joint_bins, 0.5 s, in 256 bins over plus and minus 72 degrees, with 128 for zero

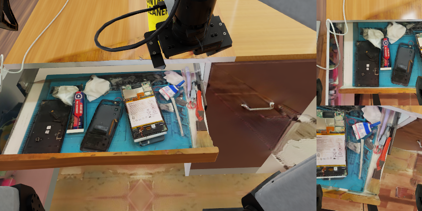R joints 31 83 83 -71 11 15, 281 -86 228, 36 0 -93, 24 -97 9, 98. L joints 14 78 99 -84 6 11, 278 270 319, 46 1 -89, 3 -100 0, 98. Camera -92 -30 545, 62 0 -79, -3 -100 -2

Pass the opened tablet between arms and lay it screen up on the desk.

148 156 128 146 132 140 255 128 128 128 128 128 128 255
